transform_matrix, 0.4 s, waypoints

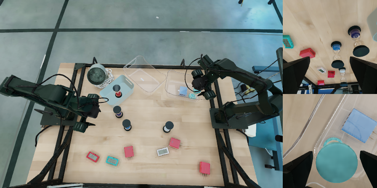R 148 -310 101, -9 24 -97, 94 34 0, 62. L -53 251 174, -10 -41 -90, 97 -25 0, 69. Camera -262 24 935, 41 0 -91, 2 -100 1
right matrix: -0.328 0.940 -0.092 0.148 0.909 0.341 0.239 -0.310 0.256 -0.005 -0.967 0.101; gripper: 0.062
left matrix: 0.226 0.969 -0.104 -0.053 0.876 -0.249 -0.414 0.251 -0.427 0.002 -0.904 0.174; gripper: 0.069

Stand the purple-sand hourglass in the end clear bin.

right matrix: -0.329 0.940 -0.091 0.147 0.909 0.341 0.241 -0.308 0.257 -0.004 -0.966 0.111; gripper: 0.066
left gripper: 0.070
